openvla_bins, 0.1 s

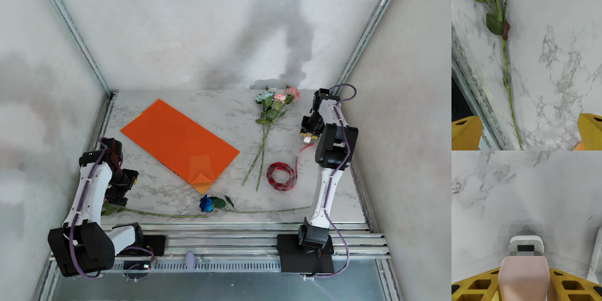R 379 -72 1133, 1 45 90, 95 28 -15, 26. L -347 151 886, -1 51 86, 18 -84 51, 69. Camera 967, 1 -51 -86

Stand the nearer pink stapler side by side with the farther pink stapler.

128 127 128 128 128 128 0 128 128 128 128 128 128 191
